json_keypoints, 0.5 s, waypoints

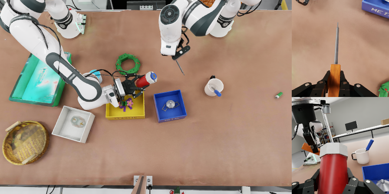R 474 18 179, -38 92 -5, 90 36 -23, 53. L 318 165 208, -17 16 -97, 50 -84 -23, 21. Camera 860 33 1039, -32 -1 -95, 0 100 -1
{"right": {"points": [519.6, -93.2, 184.6, 440.6, 4.3, 186.8, 506.9, 30.8, 170.3]}, "left": {"points": [338.3, 145.4, 324.7, 328.4, 147.8, 203.3, 307.7, 182.5, 212.8]}}

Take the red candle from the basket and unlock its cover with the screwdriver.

{"right": {"points": [519.7, -90.9, 189.9, 460.5, 14.8, 189.5, 490.5, 26.4, 182.0]}, "left": {"points": [310.7, 89.8, 240.1, 335.6, 127.6, 128.5, 323.0, 142.6, 132.6]}}
